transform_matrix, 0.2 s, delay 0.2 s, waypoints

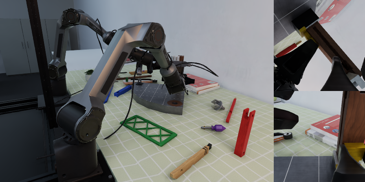R 522 -5 95, 67 73 -15, 73 -68 0, 24. L 473 59 151, 90 -22 -37, 42 61 67, 30. Camera -46 -676 337, 42 84 -34, 89 -45 0
right matrix: 0.100 0.735 0.671 0.522 0.106 -0.678 0.727 -0.005 0.989 -0.001 -0.145 0.095; gripper: 0.024
left matrix: -0.078 0.423 0.903 0.473 0.761 0.611 -0.220 0.059 -0.645 0.669 -0.370 0.151; gripper: 0.030

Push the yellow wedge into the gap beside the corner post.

right matrix: 0.093 0.734 0.672 0.523 0.094 -0.679 0.728 -0.005 0.991 -0.005 -0.132 0.085; gripper: 0.000
left matrix: -0.079 0.422 0.903 0.473 0.753 0.619 -0.223 0.059 -0.653 0.662 -0.367 0.151
